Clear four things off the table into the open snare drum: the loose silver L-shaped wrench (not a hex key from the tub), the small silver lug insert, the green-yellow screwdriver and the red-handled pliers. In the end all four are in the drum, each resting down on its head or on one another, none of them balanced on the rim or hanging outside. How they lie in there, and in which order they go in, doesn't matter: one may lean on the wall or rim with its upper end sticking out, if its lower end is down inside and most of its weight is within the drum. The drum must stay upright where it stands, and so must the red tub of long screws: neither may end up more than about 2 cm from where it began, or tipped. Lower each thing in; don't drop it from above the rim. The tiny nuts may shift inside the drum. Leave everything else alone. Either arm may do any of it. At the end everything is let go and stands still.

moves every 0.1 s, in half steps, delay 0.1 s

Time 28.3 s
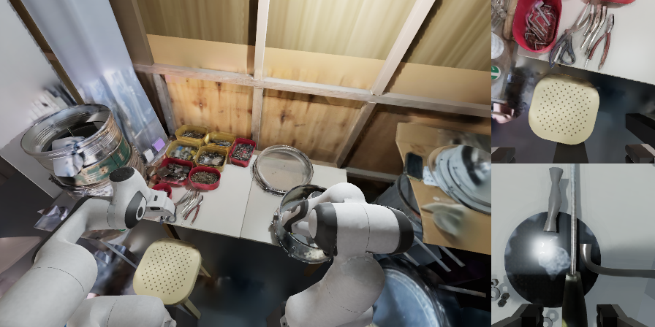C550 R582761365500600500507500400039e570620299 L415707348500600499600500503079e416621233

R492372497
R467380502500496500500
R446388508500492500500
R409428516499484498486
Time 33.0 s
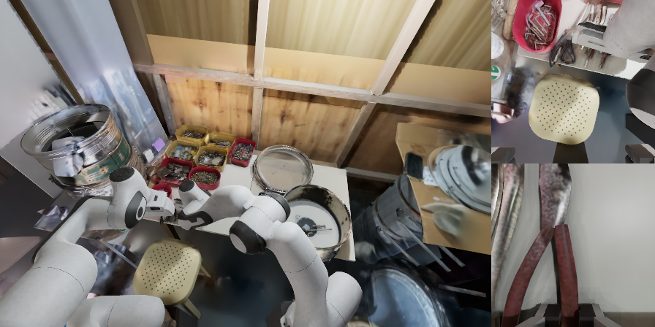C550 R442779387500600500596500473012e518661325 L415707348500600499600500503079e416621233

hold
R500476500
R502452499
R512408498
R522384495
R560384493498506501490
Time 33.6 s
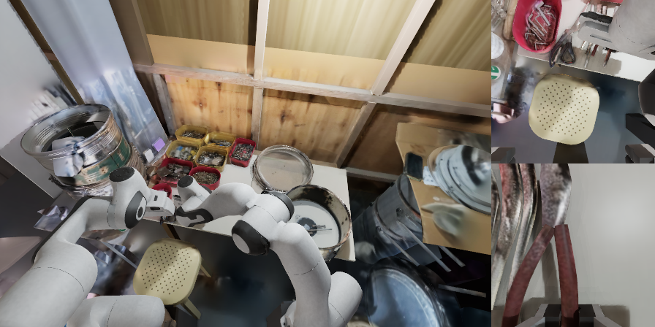C550 R444764388501600501596500473012e523651321 L415707348500600499600500503079e416621233

R587398490498512501490
R615420487500518500490
R619430485501520502490
R623442485501524502490
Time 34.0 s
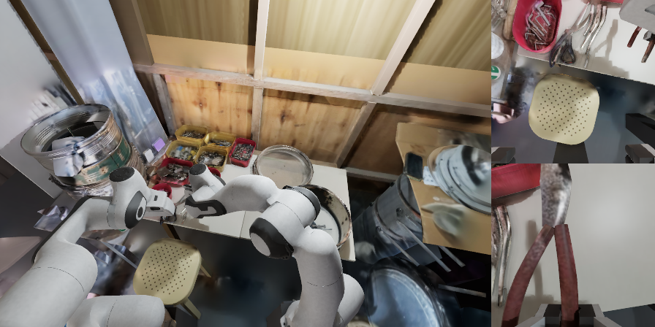C550 R462747387501600500593499463012e534636314 L415707348500600499600500503079e416621233

R626446486501528502490
R627452488501530502490
R626456486501530502490
R630460486501532502490
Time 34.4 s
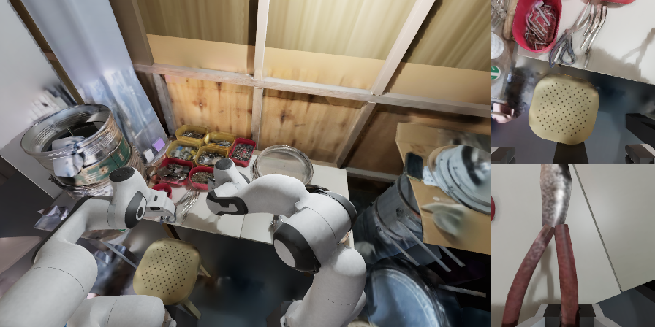C550 R489737385501600499582499443012e547623303 L415707348500600499600500503079e416621233

R630462486501532502490
R629466484501532502490
R629470484500534500490
R630474486502532499490
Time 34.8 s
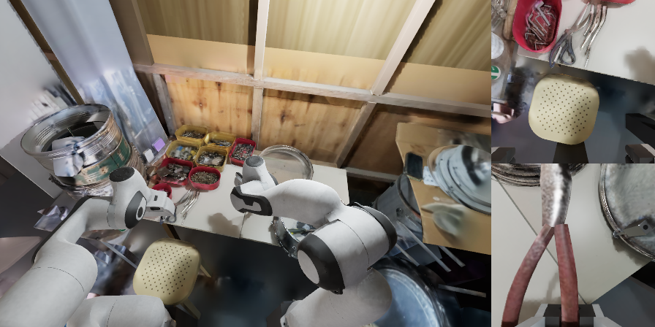C550 R517730382500600499565499424012e559617291 L415707348500600499600500503079e416621233

R631474488502532499490
R632482485502530499490
R632486485500528500490
R633498487500526500490
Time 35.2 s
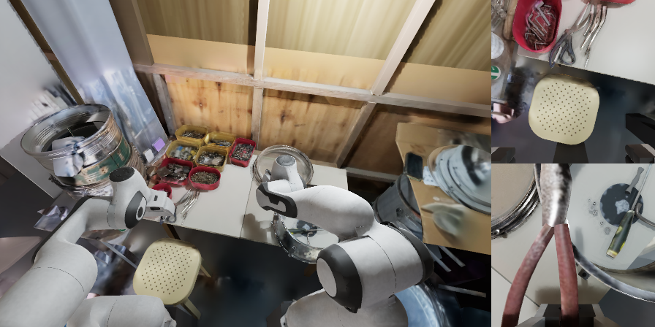C550 R549726380500600499542499409012e568614280 L415707348500600499600500503079e416621233

R634504488500524500490
R629524487502520499490
R622538488502518499490
R595578491502510499490
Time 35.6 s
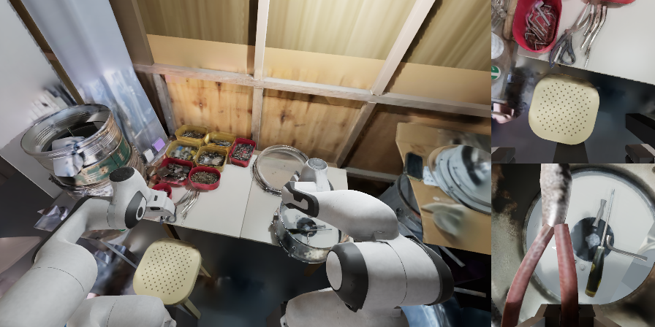C550 R574729378500600499528499404012e571614280 L415707348500600499600500503079e416621233

R571604497
R531618499
R513610502
R502590504
